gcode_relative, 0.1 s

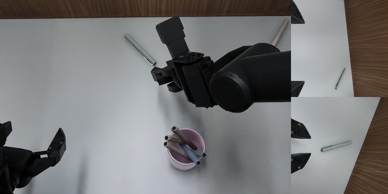R 550 -45 123, 51 29 -81, 47 -88 -1, 31. L 373 235 204, 80 -9 -60, -13 -99 -2, 108. Camera 167 -25 872, 37 4 -93, 1 -100 -4

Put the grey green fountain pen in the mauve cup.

T1 G91 G1 X12.3 Y3.4 Z-9.4 A0.6 B-1.5 C2.1 S32.2
